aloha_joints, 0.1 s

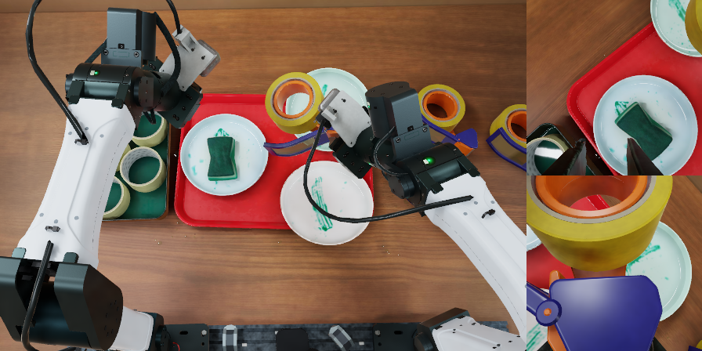R joints 23 80 59 -28 -5 -29, 349 -90 189, 57 33 -75, 72 -65 26, 39. L joints -7 95 87 -52 15 33, 404 167 231, 45 -30 -84, -65 -76 -8, 25. Camera 27 36 890, 33 1 -94, 0 -100 -2
[-0.121, 1.654, 1.513, -0.914, 0.258, 0.571, 0.27, 0.400, 1.402, 1.025, -0.484, -0.091, -0.507, 0.42]

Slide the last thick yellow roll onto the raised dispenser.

[-0.119, 1.617, 1.508, -0.914, 0.287, 0.577, 0.28, 0.327, 1.414, 1.130, -0.597, -0.127, -0.507, 0.00]
